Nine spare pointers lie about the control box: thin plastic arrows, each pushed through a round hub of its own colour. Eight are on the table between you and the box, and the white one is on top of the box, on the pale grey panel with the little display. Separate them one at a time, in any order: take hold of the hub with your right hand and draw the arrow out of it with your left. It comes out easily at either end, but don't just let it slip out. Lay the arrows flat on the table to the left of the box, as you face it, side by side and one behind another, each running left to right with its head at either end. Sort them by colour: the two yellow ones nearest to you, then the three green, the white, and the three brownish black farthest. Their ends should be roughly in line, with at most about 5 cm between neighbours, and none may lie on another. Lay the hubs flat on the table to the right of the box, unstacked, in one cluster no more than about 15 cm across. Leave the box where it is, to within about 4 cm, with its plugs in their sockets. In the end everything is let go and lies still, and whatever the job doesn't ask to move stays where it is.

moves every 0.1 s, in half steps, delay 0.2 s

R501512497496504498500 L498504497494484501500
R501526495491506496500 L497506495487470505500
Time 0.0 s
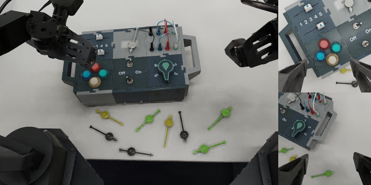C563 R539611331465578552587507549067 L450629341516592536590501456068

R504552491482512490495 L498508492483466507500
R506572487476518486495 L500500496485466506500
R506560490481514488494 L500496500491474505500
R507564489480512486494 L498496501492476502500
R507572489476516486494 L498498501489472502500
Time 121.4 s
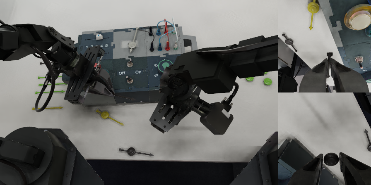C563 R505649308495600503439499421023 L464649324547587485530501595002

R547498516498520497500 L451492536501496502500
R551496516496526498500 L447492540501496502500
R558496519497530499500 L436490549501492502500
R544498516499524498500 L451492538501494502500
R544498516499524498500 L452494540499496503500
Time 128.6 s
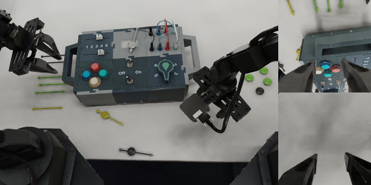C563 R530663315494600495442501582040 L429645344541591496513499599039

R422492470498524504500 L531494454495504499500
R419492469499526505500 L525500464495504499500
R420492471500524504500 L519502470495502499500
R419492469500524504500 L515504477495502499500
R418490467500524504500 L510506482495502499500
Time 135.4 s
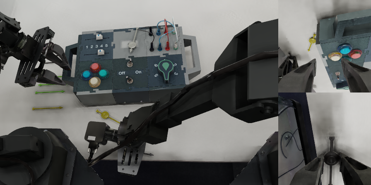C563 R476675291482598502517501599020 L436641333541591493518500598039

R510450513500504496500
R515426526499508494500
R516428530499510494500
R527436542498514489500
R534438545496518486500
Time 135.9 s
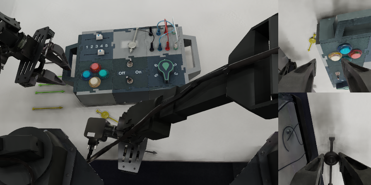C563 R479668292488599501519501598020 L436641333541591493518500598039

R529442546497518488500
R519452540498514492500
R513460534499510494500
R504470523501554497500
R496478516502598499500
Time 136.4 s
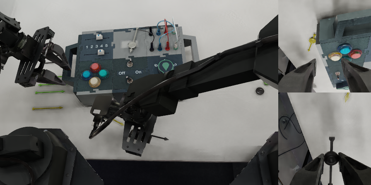C563 R487659299500600499529501596020 L436641333541591493518500598039

R491484512502622503500
R491486512502626503500
R488488512504626502500
R492488510503626501500
R492488510504626502500
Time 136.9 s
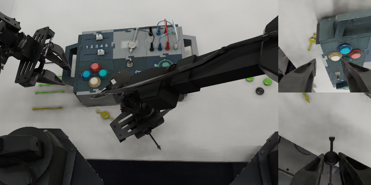C563 R488657301502600498590499544020 L436641333541591493518500598039

R492488510504626502500
R492488510504624502500
R493490509502624503500
R495490508501624502500 L510502494
R497492506501626502500 L519502489
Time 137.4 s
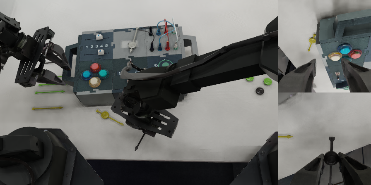C563 R487657301502600499584498445020 L436641333541591493518500598039

R500492507502620499500 L543504470498502497500
R500492507502616499500 L562506456497504495500
R499492505503580501500 L553506460498504497500
R502488508502538499500 L555506459500504496500
R505486513502514499500 L561508455
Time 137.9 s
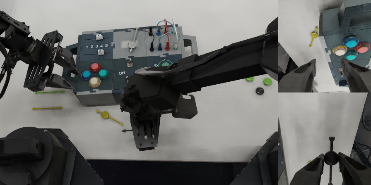C563 R487657301501600498503498400020 L443642330542590492519500598039

R510484513501508497500 L572508448497504495500
R505484513500506500500 L548506463
R511480519501512497500 L548508463498504497500
R516474523500516496500 L555510459498500497500
R520472526499518494500 L565510452498504497500
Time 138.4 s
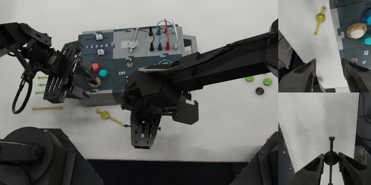C563 R488655302503600498490499401020 L455643322544589490521500598039

R511476523500514496500 L548508463
R505480520501510497500 L537508469498502497500
R502482515502506499500 L532510472
R500482516503506501500 L533510474496502498500
R500484516501506502500 L527510475
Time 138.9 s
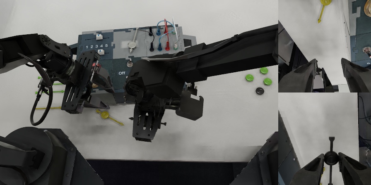C563 R492653305507600497481498402020 L466644316546588490523499597039

R500486516 L522510478
R498486513501504502500 L517510481
R497488511 L508510482
R497488511 L507508484497500499500
R496490509 L507510484
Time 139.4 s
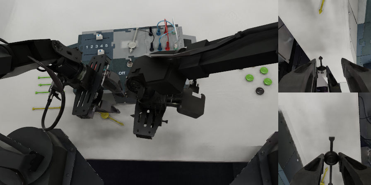C563 R493652306508600497479498402020 L472645314547588490524499597039

R494490510 L509510483
R498492508 L509510483
R500496504 L507510484
L502508487
L497508488
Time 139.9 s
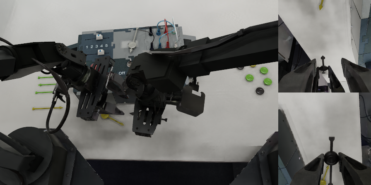C563 R492650307507600497478499402020 L475645313548587490524498597039

L496506489
L496508489
L496508489
L498506492
L499502494
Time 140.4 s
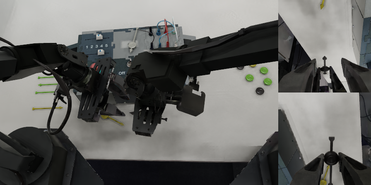C563 R492650307507600497478499403020 L475646312548587489524499597039

L500502496
hold
hold
hold
hold
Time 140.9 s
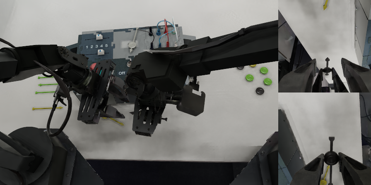C563 R492650307507600497478499403020 L475646311547587488524500597039

L506506499500500500495
L514512496500500500495
L532518491500500500494
L544524488500500500494
L542516489502502499494
L536506498502502499494
L524498505503500498494
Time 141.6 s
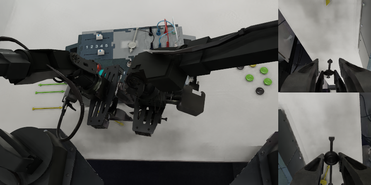C563 R492650307507600497478499403020 L480650309547587488523501597030

L514496508503500498494
L509494507502500499494
L507494508502500499494
L507494508502500499494
L506496506502500499494
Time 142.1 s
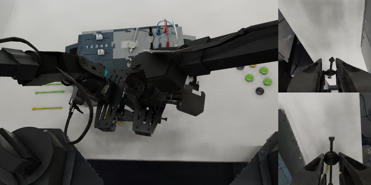C563 R492650307507600497478499403020 L483651308547587488523501597021

L505496504502500499494
L502498503502500499494
L502498503502500499495
L501498502500500500495
L501498502500500500495
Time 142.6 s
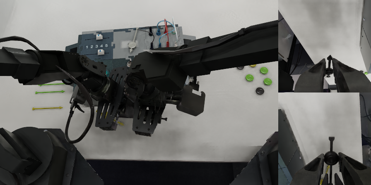C563 R492650307507600497478499402020 L484650308547587488523500597008

hold
hold
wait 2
L488500503500500500507
L478500506
L459500510
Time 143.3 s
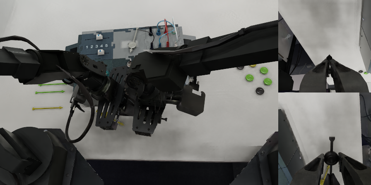C563 R492650307507600497478499402020 L484650309547587489523500597002

L444502512
L434504511
L432504510
R507502500 L430500523498496501500
R514504501 L429496537498494501500
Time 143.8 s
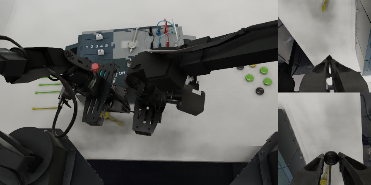C563 R492650307507600498478499402020 L475650312548587489524500597002

R520504502 L435496536498494501500
R534510506499492498500 L441492546500494500500
R546512508499484498500 L445492553500496500500
R554514510501478497500 L444490559498494501500
R539510507501486497500 L461494539
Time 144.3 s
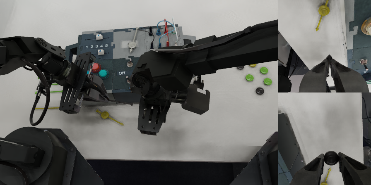C563 R496651308507600497480499402020 L461648320548587490520500598002

R541510506501482497500 L462494541500496500500
R548512507499476498500 L457492549500498500500
R557516510499474498500 L446490562500494500500
R542512508501484497500 L461494544
R541512506501482497500 L460494542500496500500
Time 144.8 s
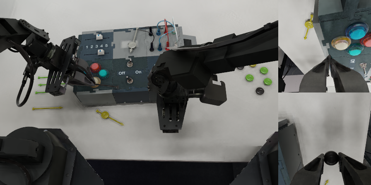C563 R505653310508600499497499400020 L452646331548588492516500599002

R547514505501476497500 L454494548500496500500
R556516509500472496500 L443492561500494500500
R542512508498482497500 L458496543
R544514507501482497500 L458498543501496502500
R549516508501476497500 L452498549501496502500
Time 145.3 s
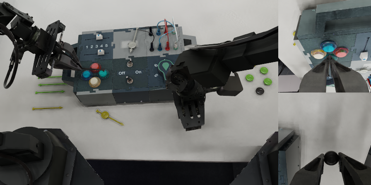C563 R514655312509600500513499401020 L443645342548588494512501599002

R554516512501472497500 L440496559501494502500
R542514508500482496500 L456498540
R539512512500482496500 L455498543500496500500
R546516515500476496500 L451498550502496499500
R554516521501472497500 L440498559500494500500
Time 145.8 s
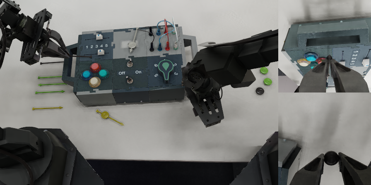C563 R522657314510600502527500404020 L434644352547588495508501600002

R539512514499482498500 L454498541
R536512518499480498500 L454498541501496502500
R540514521500474496500 L450498548503494501500
R546516531501474497500 L438498557501492502500
R534514519500482496500 L453496539501494502500
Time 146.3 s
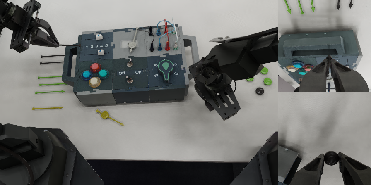C563 R530659319510599505545500411020 L424645363547588496506501600002

R534514522498482497500 L454500541501494502500
R535516528498474497500 L448504549500494500500
R542518536500472496500 L438504557500492500500
R543518542500470496500 L441522553503492501500
R542518547500466496500 L449540547
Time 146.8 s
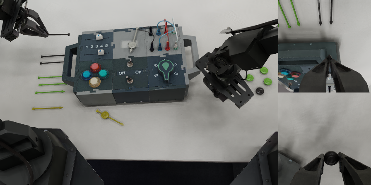C563 R537660327510599508561500420020 L414646374547588498502501600002

R533516541501472497500 L460538535
R530516543502474499500 L472548523
R528516544502472499500 L481562516
R530514547502472499500 L486568511
R534520550501470497500 L489570509
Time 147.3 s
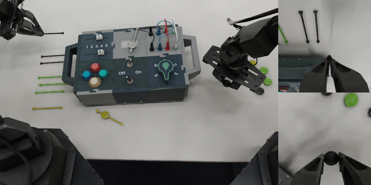C563 R544662335509599511576500435020 L406654381547588499499502600002

R531522549502468499500 L488564507
R528522544502472499500 L490554503
R522528533500480500500 L489530504
R514532524500484500500 L490514506
R511530519500488500500 L491504505
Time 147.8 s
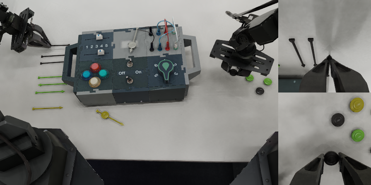C563 R551666346507599514589500455020 L405672381547588499499502600002

R509526516502490499500 L492500507
R507522512500490500500 L491498505
R504516507500492500500 L491496505
R501514506 L491496505
R499518503 L490496503
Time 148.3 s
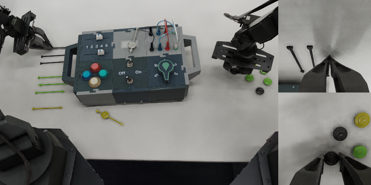C563 R554671349507599515593499463020 L405674381547588499499502600002

R500520500 L490496503
R498520501 L490496506
R500516500 L491496505
R500512500 L491496505
R498508501 L492496502
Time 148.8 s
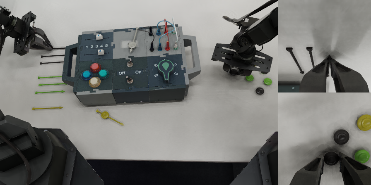C563 R554674350506599515593499464020 L405675382547588499499502600002

R500506500 L492496502
R500506500 L492496502
R500506500 L492496502
L492496502
L495496503
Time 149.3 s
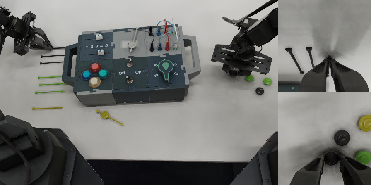C563 R554674350506599515593499464020 L405675382547588499499501600002

L496496500
L497496502
L498496501
hold
L498498501
L498496501
L497498499
hold
L498496501
L499496503
hold
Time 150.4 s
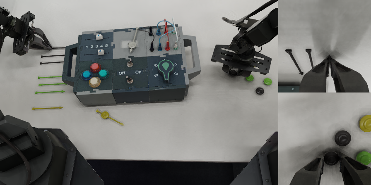C563 R554675350506599515593500464020 L404675382547588500499501600002

hold
L504498502
L504498502
hold
R500498500500500500514 L501496502500500500514
R500496500500500500513 L501496502500500500513
R500484500500500500508 L503486501500500500508
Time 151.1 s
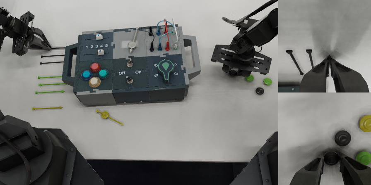C563 R554675350506599515593500464022 L404675382547588500498501600005

R499472498 L504474502
R485456483502496499508 L507454484498502501525
R472448468502494499508 L512440465498504501525
R458460444499486498500 L519440445498506501514
R449474430499482498500 L525450432497508502500
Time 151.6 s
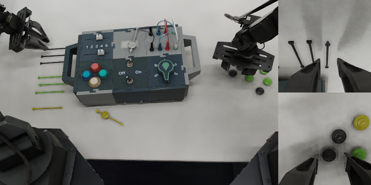C563 R554670349507599515593499463038 L404669381546589501499499600032

R446482425499480498500 L526458426496508500500
R464488447499486498500 L519476449497506499500
R466492446499484498500 L518480448497506499500
R463492438498484497500 L522478438496508500500
R451490424500478496500 L526470429497510502500
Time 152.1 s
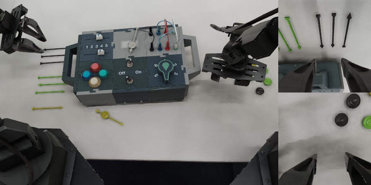C563 R545666337506599515596498472040 L408658371545589499504499600039

R464492442500484496500 L519480445496508500500
R461492446500484496500 L520480444496508500500
R456492445498484497500 L524476435496508500500
R441492435498478497500 L526470426497510502500
R458494453498482497500 L519482445497508499500
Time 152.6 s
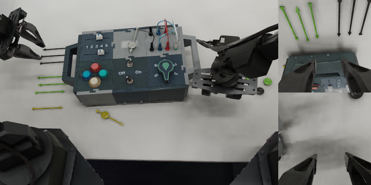C563 R536664326507598516598496481040 L411650359543590497509499600039

R451494468500484496500 L517488450496506498500
R437490477501486497500 L518488448495506499500
R420492471500482496500 L519482442496508500500
R443494478499486498500 L513492460496506500500
R444496487499486498500 L510500469495504499500
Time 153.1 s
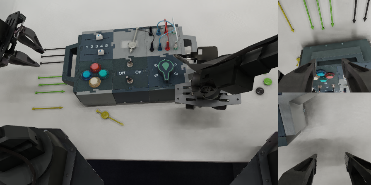C563 R524663318508598516600493493040 L415643349541591495514498599039

R432496496500484496500 L510504473494502497500
R418494495500480496500 L512502472494504497500
R438494493500484496500 L508504479495502499500
R439494494501484497500 L506510483494502497500
R428494496501482497500 L504512486494500497500
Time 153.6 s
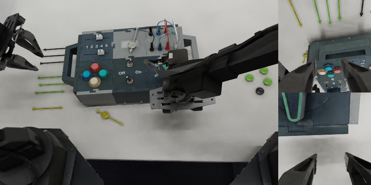C563 R510662317508598517600491503040 L416640344540592495517498599039

R415492497500478496500 L505512488494500497500
R439494494499484498500 L505512488494500497500
R438492493499484498500 L503512489
R428492496501482497500 L504512491
R414490495501480497500 L502512492
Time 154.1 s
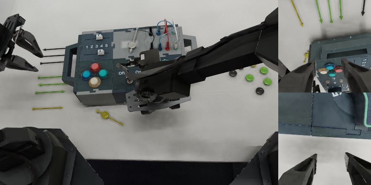C563 R496661318509598518599489513040 L417640344540591494517499599039

R435492492501484497500 L500506496
R435490492502488499500
R424488494500490500500
R411486495500490500500
R435488492500492500500
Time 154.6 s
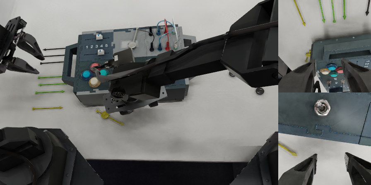C563 R482661319509598519597487521040 L417641343541591492517501599039

R437490491
R426488493
R422486493
R433486488
R444490491
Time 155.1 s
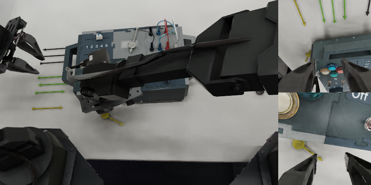C563 R468661321510598519596486523040 L417642343541591492517501599039

R450494490
R456496489501494502500
R462494487
R467490487
R472488488
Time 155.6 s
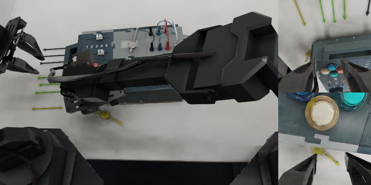C563 R459662321510598519596485523040 L417642343541591492517501599039

R478492487500496504500
R483496487
R485498486500496504500
R487500487
R486496488
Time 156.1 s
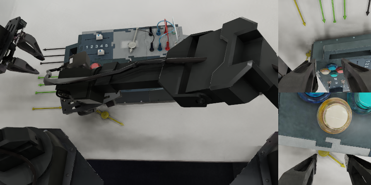C563 R457664321510598519596485523040 L417642343541591492517501599039

R487492487
R487488487
R487486487
R487486487
R487484487
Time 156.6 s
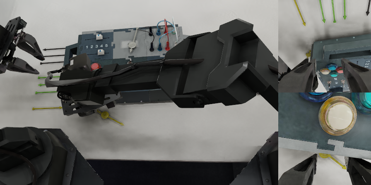C563 R456665321510598519596485523040 L417642343541591492517501599039

R489486490
R490486494
R492488498
R496488500
R498490501
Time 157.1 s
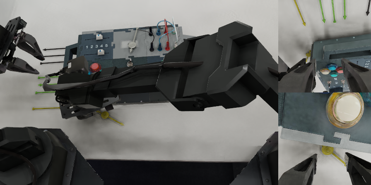C563 R455665319510598519596486525040 L417642343541591492517501599039

R498492501
hold
hold
hold
R504510500
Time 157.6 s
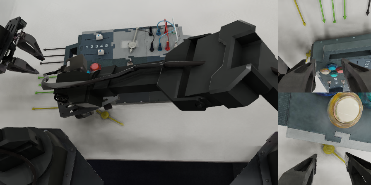C563 R455664319508598519596487525040 L417642343541591492517501599039

R506522499499498498500
R511540496
R516558495
R519564496
R519560496
R517548497
R514542496
